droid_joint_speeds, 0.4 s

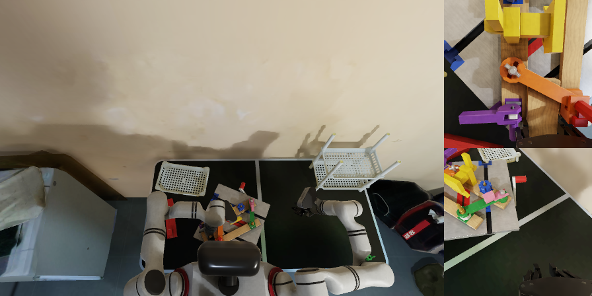R joints 10 70 -88 -91 -98 -79 -232, 343 -334 152, 30 32 -90, 84 -53 9, 21. L joints -75 -99 141 93 102 95 152, 214 92 109, -8 17 -98, -89 -45 0, 52. Camera -12 21 1329, 50 0 -87, 0 -100 0

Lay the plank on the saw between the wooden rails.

[0.00, 0.00, 0.00, 0.00, 0.00, 0.00, 0.00, 0.66, -0.01, -0.01, 0.00, -0.01, 0.00, -0.01, 0.00, 0.00]
